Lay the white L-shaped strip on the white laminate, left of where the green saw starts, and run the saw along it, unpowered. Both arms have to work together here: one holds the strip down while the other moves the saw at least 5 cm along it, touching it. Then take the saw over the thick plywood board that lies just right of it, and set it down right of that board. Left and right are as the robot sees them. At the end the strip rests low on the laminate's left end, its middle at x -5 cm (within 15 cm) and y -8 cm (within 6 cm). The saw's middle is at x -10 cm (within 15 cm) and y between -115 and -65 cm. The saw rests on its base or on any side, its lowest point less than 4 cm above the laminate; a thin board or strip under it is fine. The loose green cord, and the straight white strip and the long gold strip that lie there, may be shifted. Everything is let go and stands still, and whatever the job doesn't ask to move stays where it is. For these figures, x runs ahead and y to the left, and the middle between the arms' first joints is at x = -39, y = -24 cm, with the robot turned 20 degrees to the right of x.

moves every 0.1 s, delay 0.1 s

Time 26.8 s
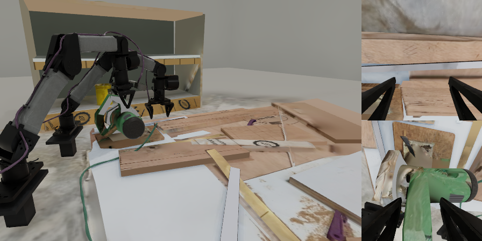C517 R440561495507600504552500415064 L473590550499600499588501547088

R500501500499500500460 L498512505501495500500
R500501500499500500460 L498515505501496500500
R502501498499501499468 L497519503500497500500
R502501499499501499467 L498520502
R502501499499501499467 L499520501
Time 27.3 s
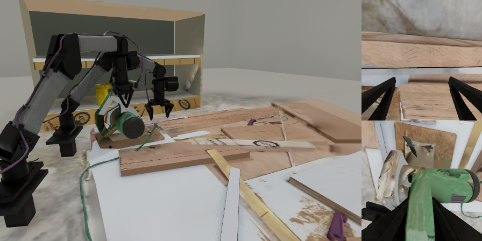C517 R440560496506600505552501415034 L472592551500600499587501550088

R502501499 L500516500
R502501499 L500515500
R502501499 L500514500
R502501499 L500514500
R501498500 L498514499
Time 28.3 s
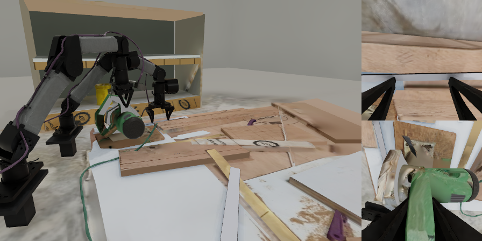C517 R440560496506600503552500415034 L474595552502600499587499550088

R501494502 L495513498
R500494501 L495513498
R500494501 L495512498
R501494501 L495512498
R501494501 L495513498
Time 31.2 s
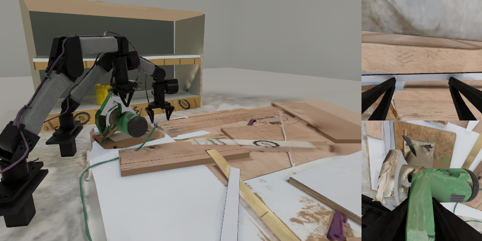C517 R440560497505600504567500425034 L474595552502600499587498550088

R499496500501490500490 L495515498
R499496500501492500490 L495515498
R500496500501494500490 L495515498
R500496500501496500490 L495515498
R500496500 L495515498
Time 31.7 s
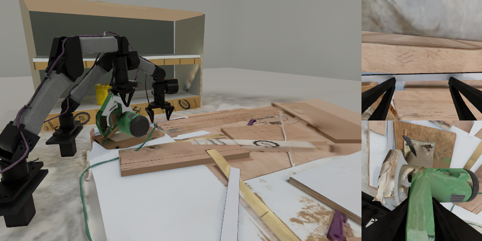C517 R440560497505600504572500431034 L474595552502600499587498550088

R500496500 L495515498
R499496500 L495515498
R499496501 L495515498
R498496501 L495515498
R495496496 L495515498
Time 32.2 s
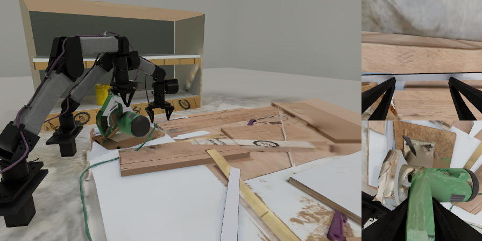C517 R440560496504600504573500432034 L474595552502600500587498550088

R492496491 L495515498
R491497489 L495515498
R491497489 L495515498
R489497491 L496515498
R487496492499504501490 L496515498
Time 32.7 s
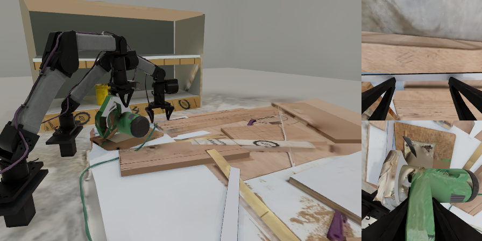C517 R439560494505600506576500435034 L473595552502600500586498550088

R484497492499505502490 L496515498
R482497491498505502490 L496515498
R479496491498505503490 L495515498
R477497491497506503490 L496515498
R476496491497506504490 L496515498
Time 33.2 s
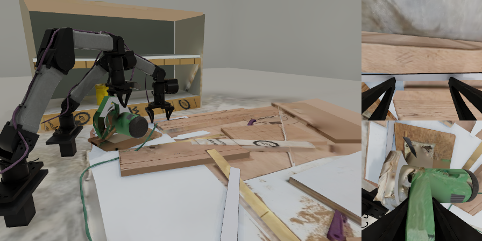C517 R437560493506600506577499436034 L473595552502600500586498550088

R474496490497506504490 L496515498
R472496489496506504490 L496515498
R470497489496506505490 L496515498
R470496489496506505490 L496515498
R470496489496506505490 L496515498
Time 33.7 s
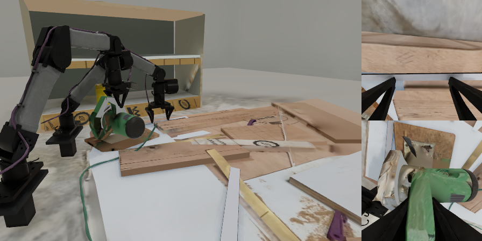C517 R434560491506600505577499436034 L473595552502600500586498550088

R473496490496505505490 L496515498
R473496490496505505490 L496515498
R473496489497505505490 L496515498
R473496489497505505490 L495515498
R472496489496505506490 L495515498
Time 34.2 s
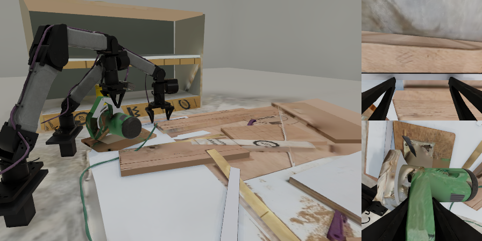C517 R431560490505600504577498436034 L474595552502600500586498550088

R473496489496506506490 L495515498
R475496489496506506490 L495515498500500503500
R476496489497506506490 L495515498500500503500
R477496490497506506490 L495515498500500503500
R479496490497506506490 L494515498500500503500
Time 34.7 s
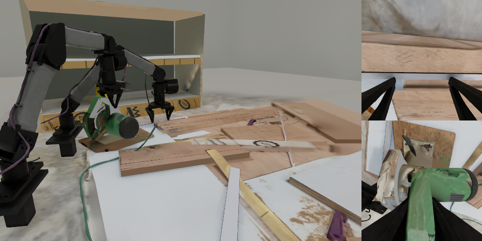C517 R428560490505600503577498436034 L474595552503600500586498551088

R480496491497506505490 L494515498499500503500
R480496491497506505490 L494515498500500503500
R482496491497506505490 L494514498500500503500
R486496491497505505490 L494515498500500503500
R491496493498504504490 L494515498499500504500
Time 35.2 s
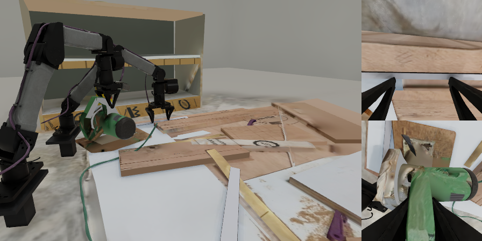C517 R425560489504600502576498435034 L474595552503600500586498551088

R495496494499503503490 L494515498499501504500
R496496494499503503490 L494515498500501504500
R496496494499503503490 L494514498500501504500
R496496494499503503490 L494514498499501504500
R497496495499503502490 L494514498499501504500
R498496495499503502490 L494515498500501504500
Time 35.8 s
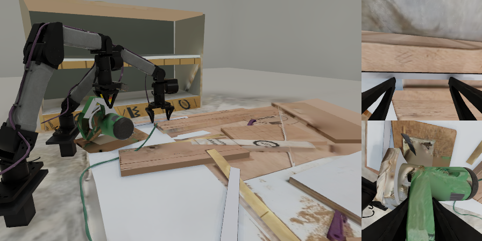C517 R424560488503600501575498434034 L474595552503600500586498551088

R499496496 L494514498500501504500
R500496497 L494514498499501504500
R502496498 L494515498499501504500
R503496498 L494515498499501504500
R504496499 L494515498500501504500
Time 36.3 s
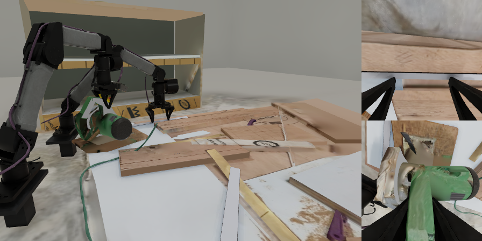C517 R422560488500600499575500434034 L474595552503600500586498551088

R505496499 L494515498500501504500
R505496499 L494514498500501504500
R506497500501502498490 L494515498499501504500
R506496500501502498490 L494514498499501504500
R506496500501502498490 L494503498500501504500
R506497500501502498490 L494491498500501504500
R506497500501502498490 L493479499500501504500
R506496500501502498490 L492468500500501503500
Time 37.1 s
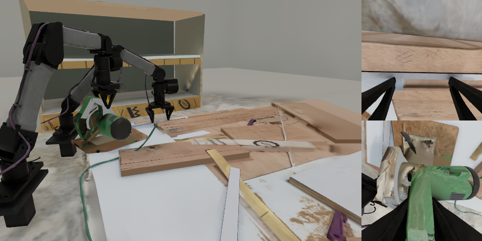C517 R422560487500600499575500434034 L473595552502600499586499551088

R506496500501502498490 L488460505
R506496500501502498490 L485456510
R506497500501502498490 L477451516
R506496500501502498490 L474444521502501497500
R506497500501502498490 L472440523503502496500
